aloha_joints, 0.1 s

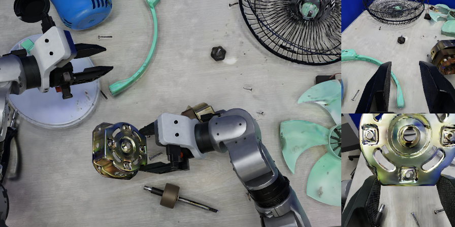R joints -26 -19 13 -25 3 51 76, 209 22 125, -7 92 -40, 98 -1 -18, 55. L joints -59 48 -22 17 -32 33 -68, 357 68 190, 24 -87 -43, -96 -29 5, 30. Camera 134 -21 848, 19 -2 -98, -9 -100 0
[-1.022, 0.846, -0.380, 0.289, -0.551, 0.584, -1.187, 0.36, -0.459, -0.333, 0.232, -0.430, 0.057, 0.893, 1.335, 0.67]

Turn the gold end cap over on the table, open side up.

[-0.895, 0.829, -0.285, 0.114, -0.689, 0.647, -1.123, 0.36, -0.355, -0.353, 0.048, -0.468, 0.204, 0.818, 1.388, 0.17]
